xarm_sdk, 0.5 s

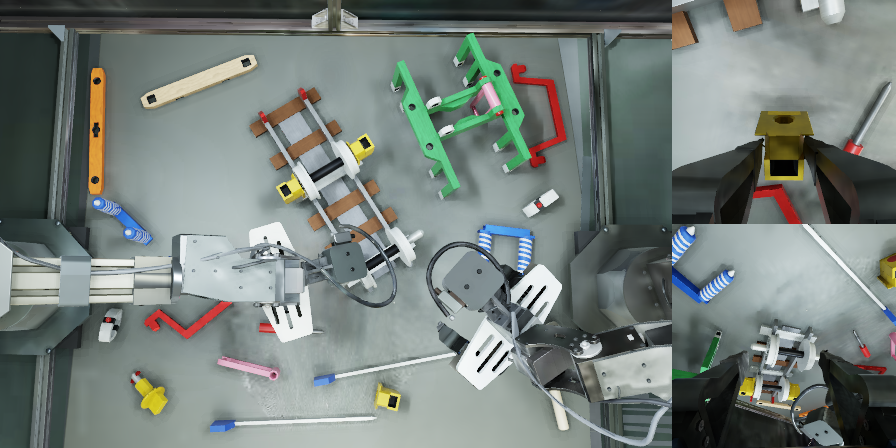R -20 -169 153, 25 32 -91, -76 65 2, 67. L 6 74 52, 0 0 -100, -95 -30 0, 24. Camera -4 0 845, 13 -1 -99, 1 -100 1
right.set_servo_cartesian([-20.3, -168.7, 153.3, 178.7, 24.3, -131.3])
right.set_gripper_position(850)
left.set_servo_cartesian([5.8, 74.0, 52.1, 180.0, 0.0, -72.3])
left.set_gripper_position(302)

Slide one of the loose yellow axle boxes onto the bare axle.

right.set_servo_cartesian([-20.3, -168.9, 153.1, 178.7, 24.3, -131.4])
left.set_servo_cartesian([-13.6, 36.3, 63.2, 180.0, 0.0, -61.2])
left.set_gripper_position(0)
